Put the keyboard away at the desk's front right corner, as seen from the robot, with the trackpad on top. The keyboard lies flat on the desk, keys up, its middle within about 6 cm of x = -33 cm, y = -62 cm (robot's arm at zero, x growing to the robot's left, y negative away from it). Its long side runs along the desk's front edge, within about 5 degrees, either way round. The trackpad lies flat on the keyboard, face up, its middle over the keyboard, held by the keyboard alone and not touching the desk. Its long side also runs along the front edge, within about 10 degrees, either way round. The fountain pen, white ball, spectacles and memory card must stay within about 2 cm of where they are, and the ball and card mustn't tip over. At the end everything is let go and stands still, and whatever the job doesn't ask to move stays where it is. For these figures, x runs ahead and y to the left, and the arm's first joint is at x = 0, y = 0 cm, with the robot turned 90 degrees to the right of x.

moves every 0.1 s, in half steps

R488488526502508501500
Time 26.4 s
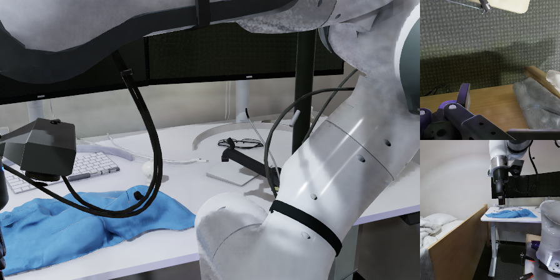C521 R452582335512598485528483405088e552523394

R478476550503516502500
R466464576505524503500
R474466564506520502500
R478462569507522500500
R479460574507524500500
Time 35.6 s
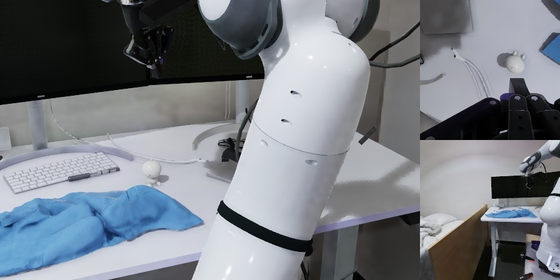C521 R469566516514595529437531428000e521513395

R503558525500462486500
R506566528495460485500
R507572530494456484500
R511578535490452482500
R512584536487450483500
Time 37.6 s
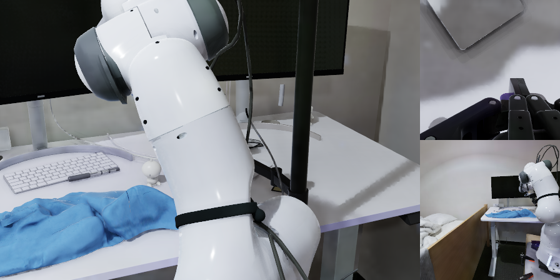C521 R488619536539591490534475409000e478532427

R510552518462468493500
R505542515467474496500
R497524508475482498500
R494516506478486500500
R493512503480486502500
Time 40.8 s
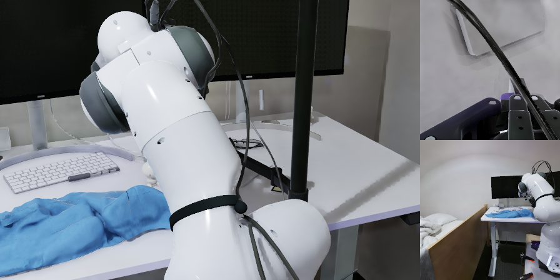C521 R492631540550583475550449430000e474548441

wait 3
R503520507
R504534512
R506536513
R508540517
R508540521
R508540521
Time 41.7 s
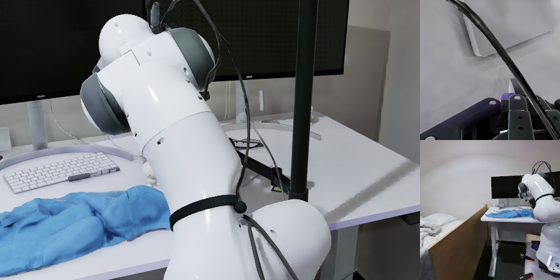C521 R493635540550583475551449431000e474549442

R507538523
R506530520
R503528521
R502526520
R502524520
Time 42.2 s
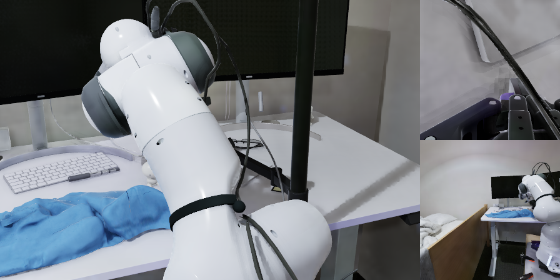C521 R494639541550583475551449431000e474551443

R502526520
R502528520
R502526520
R500522519
R500518519
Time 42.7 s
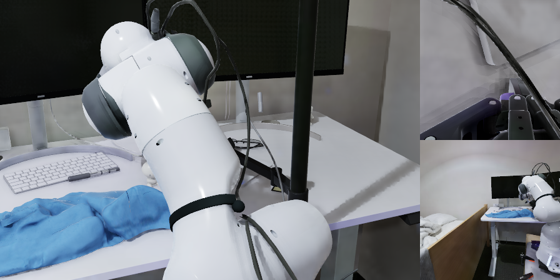C521 R494640541550583475551448431000e474552444

R498516518
R498516518
R498516518
R499516516
R498516511
R498516506
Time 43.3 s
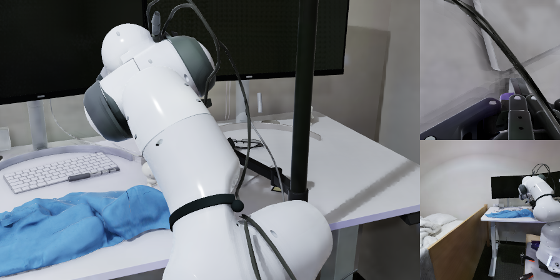C521 R494640543550583476550450430000e474553445

R499516502
R500516500
R498516499
R498516499
R499516497
R499516497
R499516497
R499516497
R499516497
R499502497
R499488497
R499488497
R499488497
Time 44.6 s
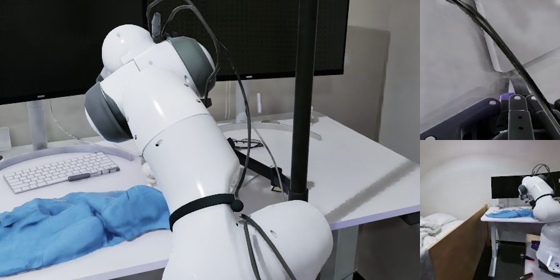C521 R494640544550583476550450430000e475553445

R502490501
R504492505
R509494508
R510496511
R511496512499502502500
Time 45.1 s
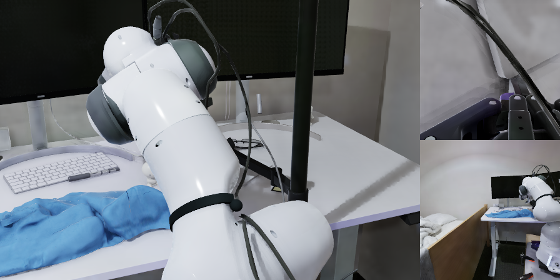C521 R495640546549584477550451429000e475554446

R509496513501502503500
R508496514501502506500
R508496517
R507496519504500505500
R509496520504500505500
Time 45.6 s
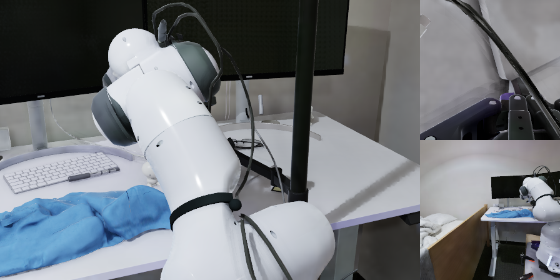C521 R495640548547585477550453427000e477556448

R508496521506500506500
R509496523505500508500
R508496524507500507500
R510496525507500507500
R510496525507500507500
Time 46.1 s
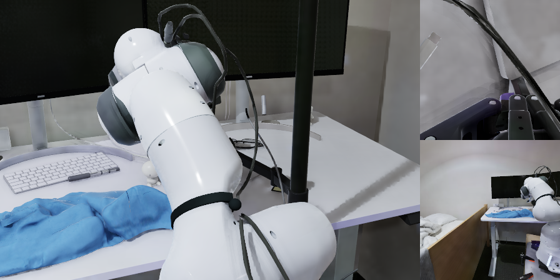C521 R496641552542588479550458424000e479556449

R509496523506500506500
R511496524506502506500
R510496525506502506500
R512496526507502507500
R513496527507502507500
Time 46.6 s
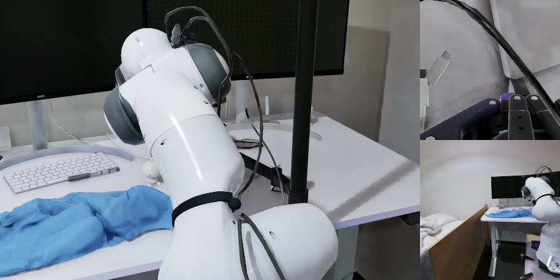C521 R497641555538591481550463422000e481557451

R515496529509502508500
R517496530509502508500
R520496529509504508500
R521496530509504508500
R500500500500500500500
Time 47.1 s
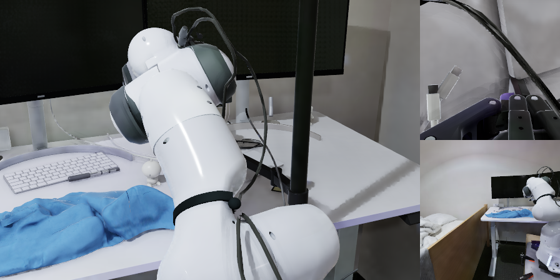C521 R499641559533593484549469419000e483557452

R500500500
R497500493
R497500493
R497500493
R494494487497500501500
R491490477498500503500
R503490466499508516500
R514490452500514531500
R521492452500514533500
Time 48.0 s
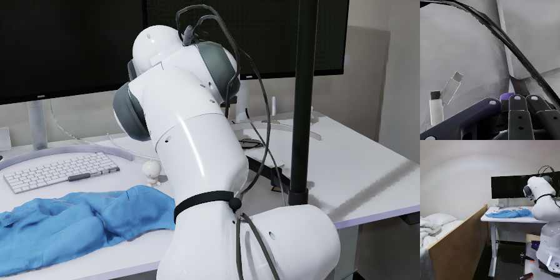C521 R499641559525595484547474416000e485556452

R528492452498510529500
R528492463499506523500
R521492478503502518500
R518492490505502515500
R518490497509502513500
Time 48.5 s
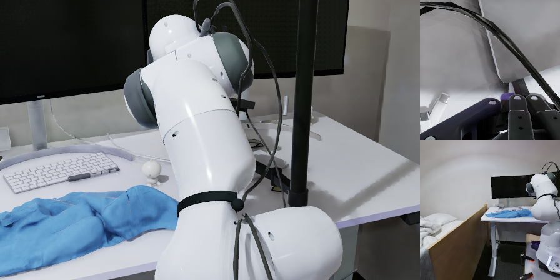C521 R504641559512598485543482411000e490551451

R522490502511502512500
R524490503511504512500
R524490503511504512500
R524490503510504511500
R524490503511504509500
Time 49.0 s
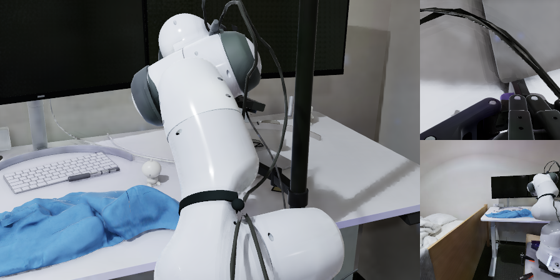C521 R507641564505600493538491408000e493551451

R524490503511504509500
R524490503511504509500
R524490503511506509500
R525490502512506508500
R527488503512506508500
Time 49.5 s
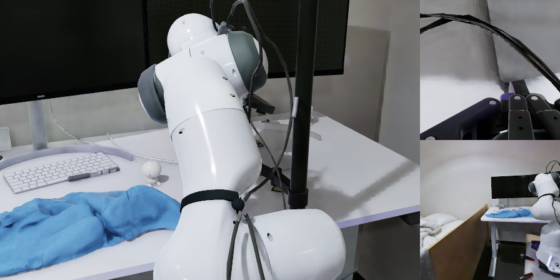C521 R512642569500600501532501405000e496550452

R525488502510506506500
R526488500510508506500
R526488500510508506500
R526488500511508505500
R524488499511508505500
